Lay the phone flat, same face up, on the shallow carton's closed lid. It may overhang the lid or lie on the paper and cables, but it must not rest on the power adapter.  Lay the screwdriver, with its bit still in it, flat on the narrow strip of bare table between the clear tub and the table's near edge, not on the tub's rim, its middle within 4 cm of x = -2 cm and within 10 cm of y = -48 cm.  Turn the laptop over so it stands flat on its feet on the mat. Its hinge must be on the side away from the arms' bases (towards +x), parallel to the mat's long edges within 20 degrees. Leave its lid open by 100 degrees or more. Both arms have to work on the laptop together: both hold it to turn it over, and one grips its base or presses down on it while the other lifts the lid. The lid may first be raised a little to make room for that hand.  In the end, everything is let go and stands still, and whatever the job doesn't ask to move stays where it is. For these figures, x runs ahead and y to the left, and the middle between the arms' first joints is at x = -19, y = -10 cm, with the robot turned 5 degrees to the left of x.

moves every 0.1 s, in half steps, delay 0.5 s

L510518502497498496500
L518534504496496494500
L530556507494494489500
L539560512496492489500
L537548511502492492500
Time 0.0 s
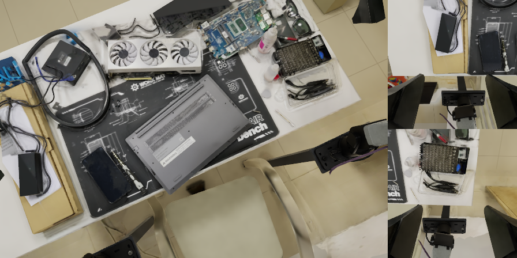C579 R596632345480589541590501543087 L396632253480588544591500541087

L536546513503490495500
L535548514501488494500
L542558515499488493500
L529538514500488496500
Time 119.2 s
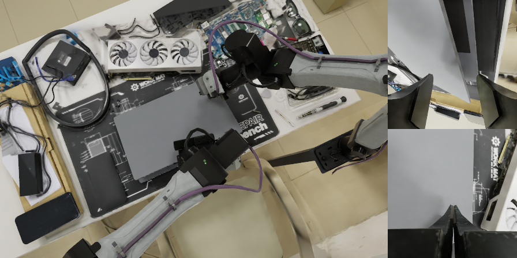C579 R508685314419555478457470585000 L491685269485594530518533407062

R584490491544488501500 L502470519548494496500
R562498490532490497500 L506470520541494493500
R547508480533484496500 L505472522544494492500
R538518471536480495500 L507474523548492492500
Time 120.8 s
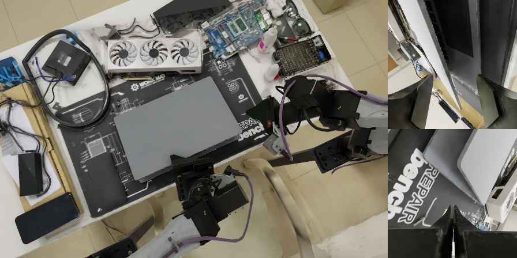C579 R539692299424564487435429529000 L488690265479568570510573432062

R490488484514486509500 L507494514522494495500
R491488482514486509500 L505498513520494496500
R492490485514488509500 L505500513520494496500
R493490486511490510500 L505498513520494496500
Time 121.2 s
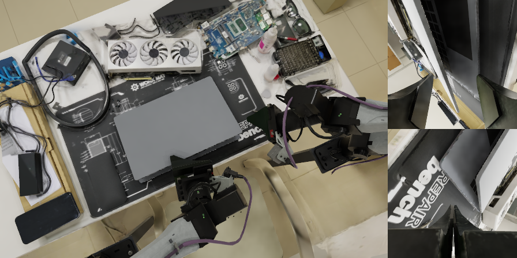C579 R540695295425565485434427517000 L488691265479565573510576436062

R491486491509492509500 L505498513517494497500
R488482497506496510500 L505496513515494496500
R488480497505496509500 L504496515515494496500
R488482497505498509500 L504496515514494498500
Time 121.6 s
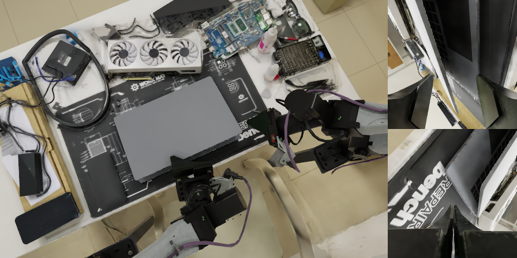C579 R541696293426565484433426510000 L488691265479562576510578438062

R489482495503496508500 L503496512512494497500
R490486498503498508500 L502496510510494498500
R494490499 L503494508508496497500
R496496498 L504494506505498498500
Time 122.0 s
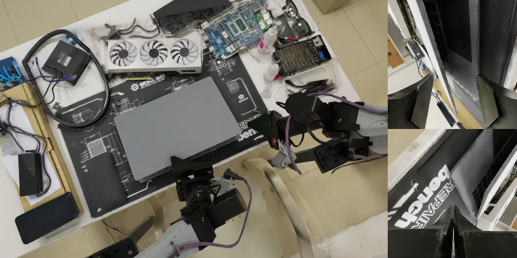C579 R541696292426565484433426507000 L488691265480561577511579440062

L503496504
hold
hold
hold
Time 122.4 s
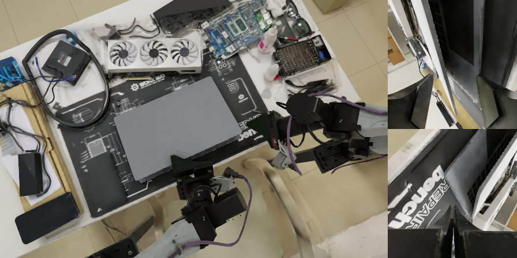C579 R540694292424563484436424505000 L488691266478557579512582444062

L497500512
L492500523502500501500
L486502533
L482502538
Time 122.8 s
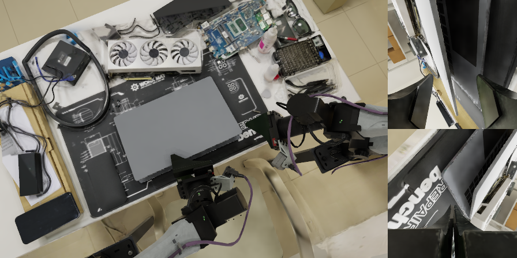C579 R540694292424562484436423504000 L488691267478556580513583445062

L478506538502502505500
L480508537502504505500
L489508524500506504500
L493506514498504504500
L497490507498504504500
L496476505496504505500
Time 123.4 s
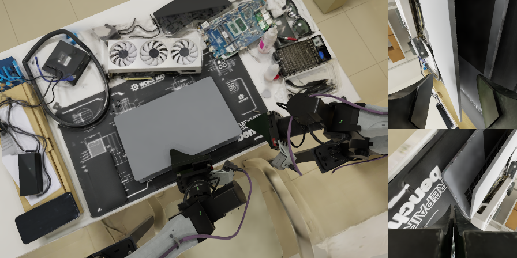C579 R540694292424562484436423504000 L487690272478554581515584448062

L495462506496504503500
L493448510
R481504493 L493436514
R462506487501498498500 L495426515
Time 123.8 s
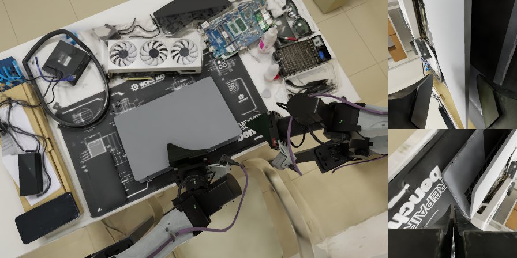C579 R540694292424562484436423504000 L486690274478553582514585449062

R445510481 L495440511
R432500486 L496444509
R437482497498506508500 L496444509
R442484501498508510500 L498444510
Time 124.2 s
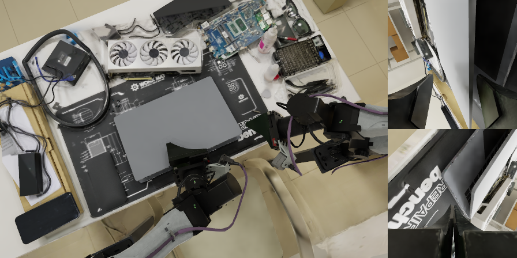C579 R539694292423562484436423504000 L485688275477553582512585448062

R450494503498510508500 L498444510
R455500501497508505500 L498444510506502501500
R465502504497506505500 L498450510506502501500
R472500509497506507500 L498464508
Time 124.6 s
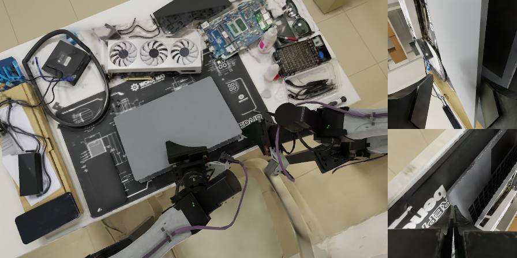C579 R534699287427566481433426501000 L485687275478556580513583446062

R477506507497506505500 L500480504
R482506505496506503500 L501492503
R489512506 L501496503
R494518504 L501496503
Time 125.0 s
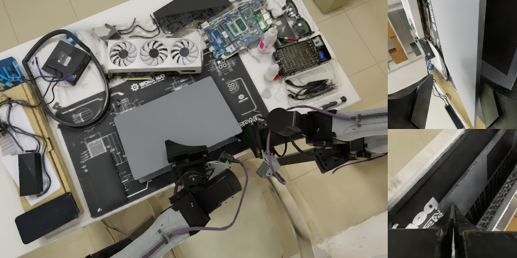C579 R530700286426565483434425502000 L485683276479555580512583446062

R495524502
R499526502
R504526502496504494500
R508526502497504492500
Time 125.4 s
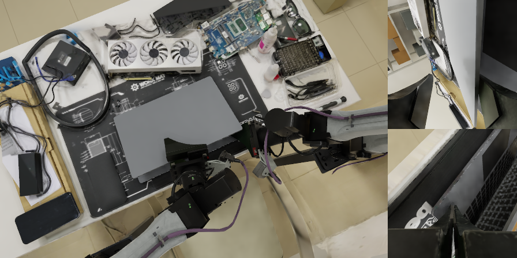C579 R528700287424562483436423502000 L485681276479555581511583446062

R511526501495504491500
R511526501495502491500
R511526501495502491500
R511526501496502489500
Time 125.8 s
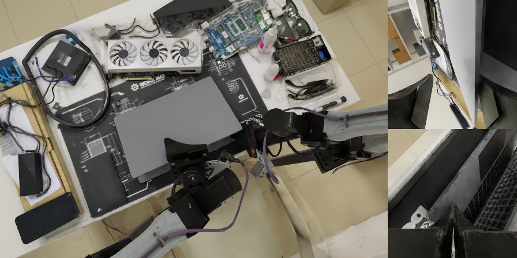C579 R526700287422560484439421502000 L485681276479555581510584446062

R513526501496504489500
R513526501496504489500
R513524501496502489500
R513524500497502488500
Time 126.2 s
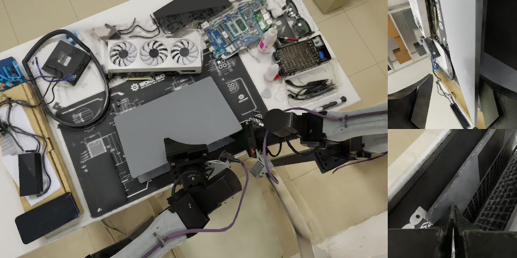C579 R525700287421559484440420502000 L485681276478554581510584446062

R515524501497502488500
R515524501497502488500
R515524501497502488500
R515526501497502488500 L496476514497502496500
